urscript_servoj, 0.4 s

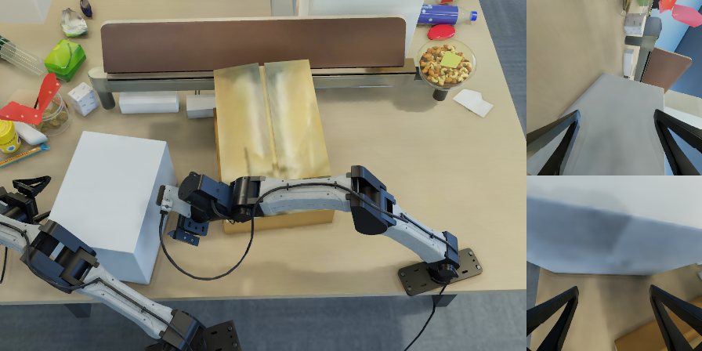R joints 67 138 124 -30 10 -7, 282 266 128, 44 58 -68, 88 -43 21, 97. L joints 48 149 135 -89 66 4, 428 551 115, 62 -68 -39, 38 -17 91, 98. Camera -350 255 1276, 50 -16 -85, -30 -95 0
servoj([1.1650, 2.4010, 2.1599, -0.5243, 0.1762, -0.1180]) # right
rq_move(3) # right
servoj([0.8300, 2.5979, 2.3542, -1.5550, 1.1592, 0.0778]) # left
rq_move(0) # left

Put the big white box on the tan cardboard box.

servoj([1.1642, 2.3996, 2.1457, -0.5126, 0.1799, -0.1124]) # right
rq_move(1) # right
servoj([0.8300, 2.5951, 2.3507, -1.5554, 1.1526, 0.0801]) # left
